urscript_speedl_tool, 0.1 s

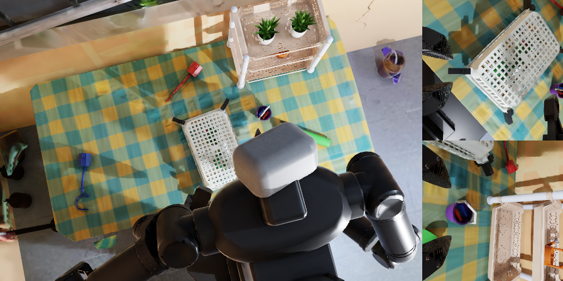R 196 1743 319, -29 52 80, 94 0 34, 76. L -28 1690 65, 19 88 43, 91 0 -42, 35. Camera 1798, 0 99 15, 100 0 0

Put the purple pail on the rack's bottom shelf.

speedl(in_tool([-0.003, 0.000, 0.037, 0.00, 0.00, 0.00]), a=5) # right
rq_move(44) # right
speedl(in_tool([0.000, 0.000, 0.000, 0.00, 0.00, 0.00]), a=5) # left
rq_move(157) # left
